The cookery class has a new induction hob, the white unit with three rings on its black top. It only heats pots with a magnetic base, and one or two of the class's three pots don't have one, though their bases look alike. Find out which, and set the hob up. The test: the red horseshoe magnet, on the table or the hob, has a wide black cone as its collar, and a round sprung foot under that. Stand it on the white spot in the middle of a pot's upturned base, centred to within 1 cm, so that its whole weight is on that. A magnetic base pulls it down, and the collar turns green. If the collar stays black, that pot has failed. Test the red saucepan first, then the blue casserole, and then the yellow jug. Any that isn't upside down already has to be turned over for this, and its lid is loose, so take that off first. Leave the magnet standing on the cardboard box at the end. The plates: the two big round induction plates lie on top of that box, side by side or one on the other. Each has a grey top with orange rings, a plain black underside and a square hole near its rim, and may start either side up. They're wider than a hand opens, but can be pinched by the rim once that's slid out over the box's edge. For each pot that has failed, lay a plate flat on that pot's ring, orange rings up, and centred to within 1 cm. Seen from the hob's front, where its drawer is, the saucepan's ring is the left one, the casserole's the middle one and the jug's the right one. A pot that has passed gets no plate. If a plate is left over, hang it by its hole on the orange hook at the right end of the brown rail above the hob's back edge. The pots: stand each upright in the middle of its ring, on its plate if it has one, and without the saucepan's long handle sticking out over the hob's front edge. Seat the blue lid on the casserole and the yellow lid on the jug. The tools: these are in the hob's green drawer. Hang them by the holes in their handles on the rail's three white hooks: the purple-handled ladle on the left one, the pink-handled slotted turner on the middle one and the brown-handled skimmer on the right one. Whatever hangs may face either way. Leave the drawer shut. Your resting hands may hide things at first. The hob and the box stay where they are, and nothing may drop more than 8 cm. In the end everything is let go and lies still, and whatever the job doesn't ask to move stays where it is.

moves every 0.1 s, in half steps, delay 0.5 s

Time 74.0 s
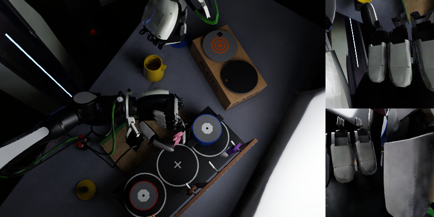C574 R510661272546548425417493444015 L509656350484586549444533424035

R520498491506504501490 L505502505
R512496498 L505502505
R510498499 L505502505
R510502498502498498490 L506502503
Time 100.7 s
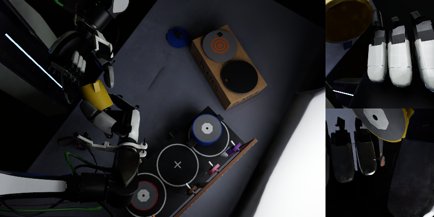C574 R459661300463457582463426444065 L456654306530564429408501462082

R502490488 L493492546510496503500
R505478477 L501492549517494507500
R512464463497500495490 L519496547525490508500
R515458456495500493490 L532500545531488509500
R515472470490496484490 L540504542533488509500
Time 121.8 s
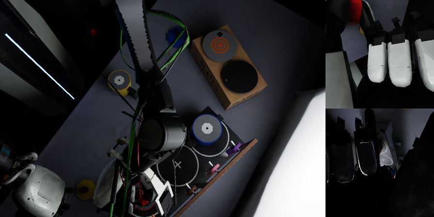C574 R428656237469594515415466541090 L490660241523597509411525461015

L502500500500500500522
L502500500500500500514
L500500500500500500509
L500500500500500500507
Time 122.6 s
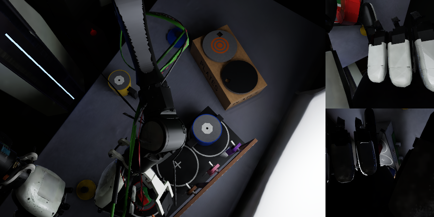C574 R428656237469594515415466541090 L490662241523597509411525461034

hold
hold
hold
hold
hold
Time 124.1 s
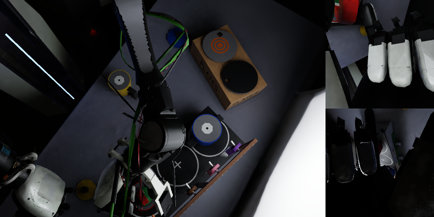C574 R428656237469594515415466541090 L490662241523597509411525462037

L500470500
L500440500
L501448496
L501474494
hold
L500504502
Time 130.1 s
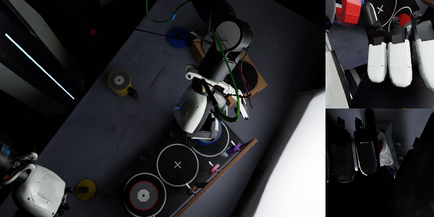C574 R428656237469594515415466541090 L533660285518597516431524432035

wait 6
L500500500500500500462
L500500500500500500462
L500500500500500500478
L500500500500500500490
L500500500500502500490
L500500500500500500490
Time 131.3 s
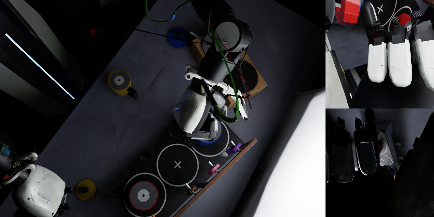C574 R428656237469594515415466541090 L532661285518597516431524432031

L500470500
L500440500
L501448496
L501476494
hold
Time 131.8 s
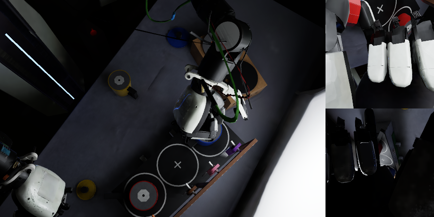C574 R428656237469594515415466541090 L532661285518597516431524432014

hold
hold
hold
L489502508500504500490
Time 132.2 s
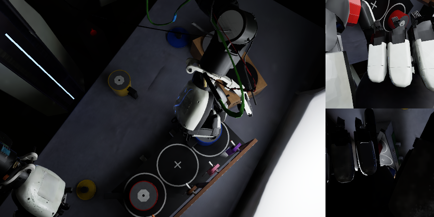C574 R428656237469594515415466541090 L532653285517597516431523432014

L475504517500506500490
L455508530502510500490
L440512538500514500490
L444512534500514500490
L444512536500512500490
L440512538500512500490
L435512541500514500490
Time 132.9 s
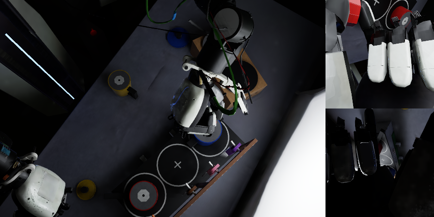C574 R428656237469594515415466541090 L529654287518597516429524434014

L458508526500510500490
L458508526498510500490
L449510533498512500490
L435514543500514502490
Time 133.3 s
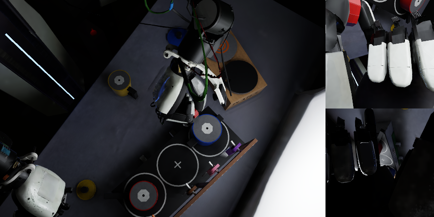C574 R428656237469594515415466541090 L519656294520597515424525440014

L457508528500508502490
L458508526500508500490
L449510531500512500490
L433512541500516500490
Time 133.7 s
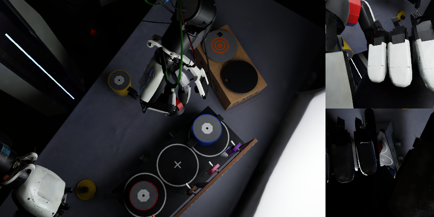C574 R428656237469594515415466541090 L509658299522597513420525446014

L455508528500510502490
L457508528500508502490
L451510533500510500490
L435514543502514500490
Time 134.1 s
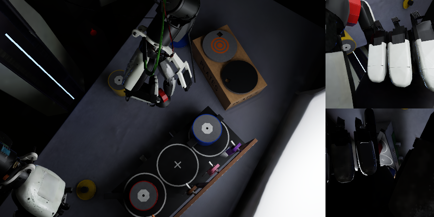C574 R428656237469594515415466541090 L500660305522597511416525452014

L455508528500510500490
L456508526500508500490
L451510529500510500490
L444512534500512500490
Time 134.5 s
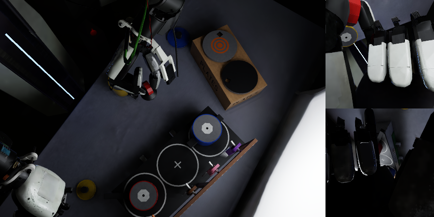C574 R428656237469594515415466541090 L492662310523597509413524458014

L458508526500508502490
L469510520500506502490
L475514517
L477516517500504500490
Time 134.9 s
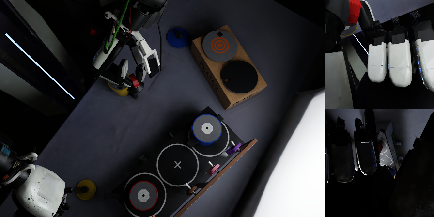C574 R428656237469594515415466541090 L481664317524597508410525465014

L480512513
L482508510502502500490
L487506506
L493508503
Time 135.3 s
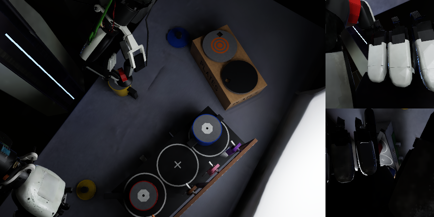C574 R428656237469594515415466541090 L473667322524597506407525471014

L495510503
L497512504500502500490
L495512503
L496510501
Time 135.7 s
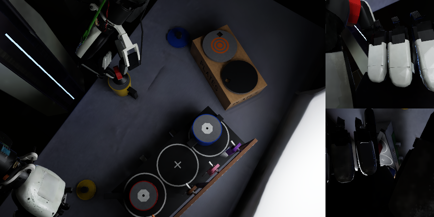C574 R428656237469594515415466541090 L470669324524597507407525473014

L498504500
hold
hold
hold
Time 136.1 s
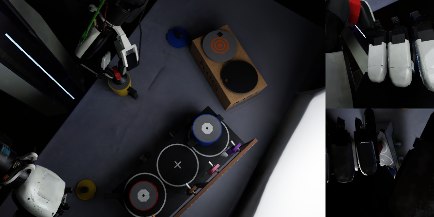C574 R428656237469594515415466541090 L469671325525597506407525475014

L496506497
L494512497
L494514499
L496512499
L498512500
L498512500
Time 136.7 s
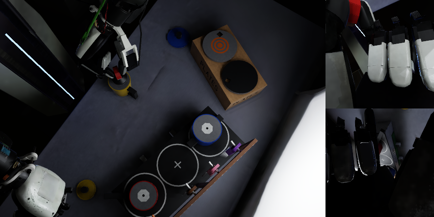C574 R428656237469594515415466541090 L469672325525597507407525474014

L498512500
L500508498498500502531
L500504498498500502531
L502502500502498500522
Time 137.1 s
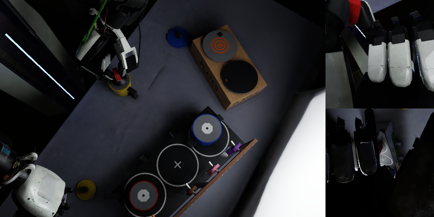C574 R428656237469594515415466541090 L468674325525597506407525475014

L502500500502498500514
L500500500500500500509
L500500498498500500507
L500500498498500500506
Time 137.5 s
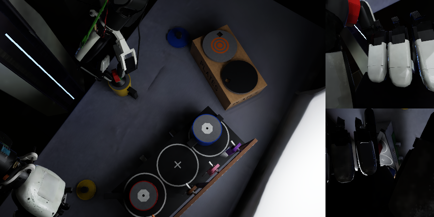C574 R428656237469594515415466541090 L468676325524597505406524475021

L502500500500500500505
hold
hold
hold
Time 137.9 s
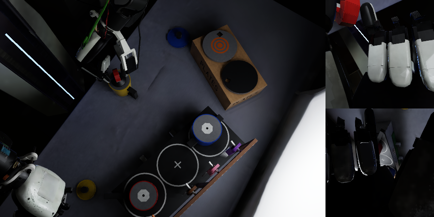C574 R428656237469594515415466541090 L468676325523597506406524474034

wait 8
R517500507500498498500 L498494502
R532500515499496496500 L495490503
R553500524499492496500 L493478503
R570500533499488496500 L491470505
R576498535497488493500 L489468504
R578498536497486493500 L501468510498496498517
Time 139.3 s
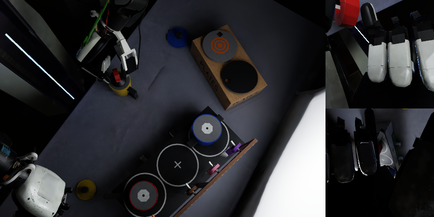C574 R428656237470594515415466541090 L468676325523597506406524474036

R577500538497486495500 L512466516500492498517
R577500538497488493500 L518464517500490498514
R558500529499490496500 L513474510498494498510
R556500529499490496500 L526476516499490496525
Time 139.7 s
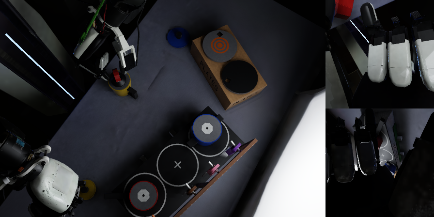C574 R435656241472595515414469539090 L467673325523597506407524474036

R564502532499490496500 L541476526503482496523
R574502535499488494500 L554472528501478496517
R558500531499490496500 L539478520499484496511
R556500531499490496500 L543482521501482496526
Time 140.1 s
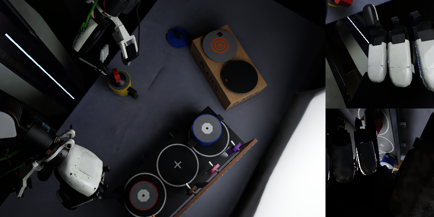C574 R450656247476597511409474534090 L469666328523597508408525469047

R562502533499492496500 L551480526503480496524
R573502537499490494500 L560478529501476496517
R556500531499490496500 L545484521499482496510
R556500531499490496500 L543490523501482496511
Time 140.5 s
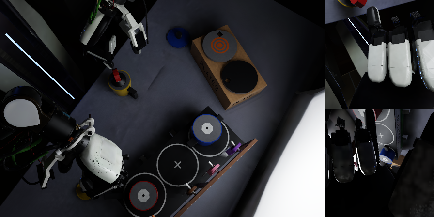C574 R461656252479597509407477529090 L476661333524596512413527460064

R564502534499492494500 L549492527502480498509
R574502535499490494500 L560492531501476496507
R556502533499490496500 L545496523501482496505
R556502533499492496500 L541498522500482498500
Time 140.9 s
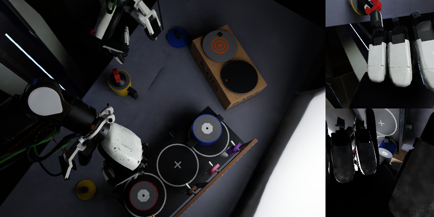C574 R472656257482598507405481524090 L485658337524596516419529448083

R562502533499492496500 L547498525500480498500
R571502537499490494500 L556498529501476496500
R556502533499490494500 L543500523501482496500
R556502533499492496500 L532500517500488498500
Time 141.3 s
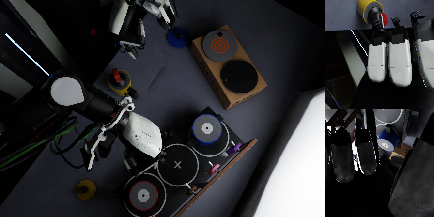C574 R482656262485599506403484521090 L493656342523595520427531439089

R562502533499492496500 L528500514500488500500
R573502537499490494500 L532500517500486498500
R554502532499490496500 L525500512500490498500
R552510532499492496500 L511498506
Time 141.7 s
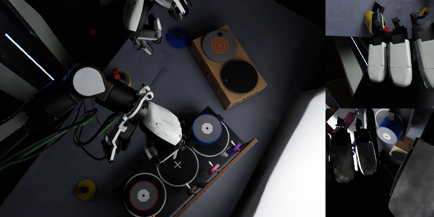C574 R494655267489599504402489515090 L503656347522594524437533430090

R560516533499492494500
R569520537499490494500
R548516531501492496500
R544526529500494498500
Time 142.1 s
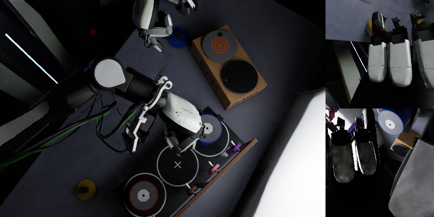C574 R506655272492600503401492510090 L509656350521594526443534425090

R545532525498494498500
R543536523499494496500
R537532526501494496500
R525522520
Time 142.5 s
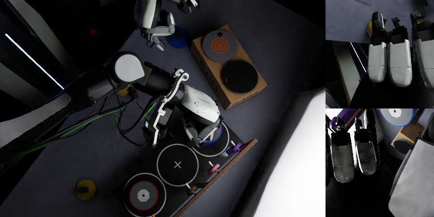C574 R515657276496600501400496506090 L509656350521594527444534424090

R520518515
R519516511498496498500
R517516511
R513514510
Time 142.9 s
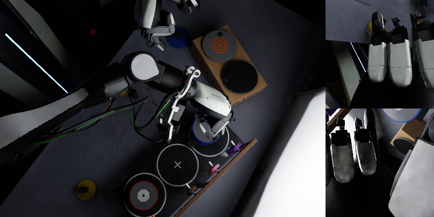C574 R524663281499600501400499502090 L510656350521594527444534424090

R511512510
R511510508
R511510510
R511510510500498498500
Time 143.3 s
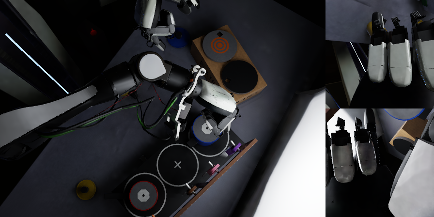C574 R528666283500600500400500500090 L510656350521594527444534424090

R509508507
R503506505
R502504502
hold
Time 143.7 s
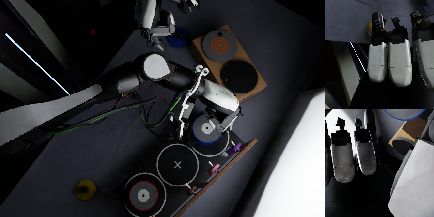C574 R530667284500600500400500500090 L510656350521594527444534424090

hold
hold
hold
hold
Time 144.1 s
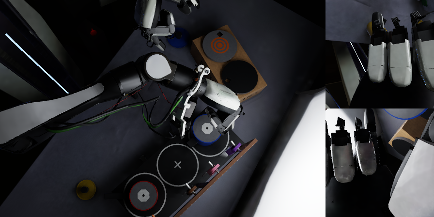C574 R531669285501600500400501499090 L510656350521594527444534424090

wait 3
R498512498
R499524494500498502500
R498540490
R498548486
R498540488
R499528492
R500512498500500500460
R502504500500500500460
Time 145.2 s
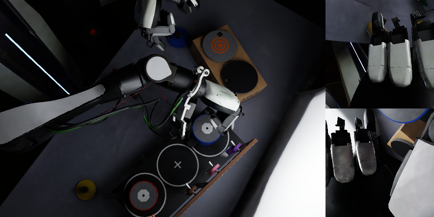C574 R532672285501600500400501498090 L510656350521594527444534424090

R502498500500498498460
R502498500500498498460
R500498498500500500460
R500498500500500500460
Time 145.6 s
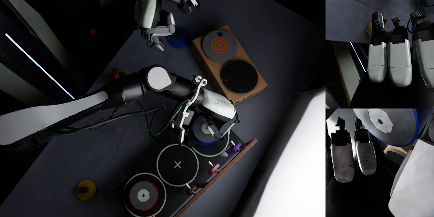C574 R531679282500600500400500498090 L510656350521594527444534424090

R500468500
R500438498
R504444501
R507466493
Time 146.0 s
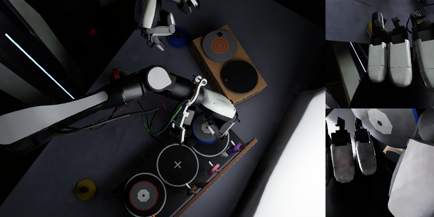C574 R532679283500600500400500497078 L510656350521594527444534424090

R499490492
R497500493
R499498496
R499498496
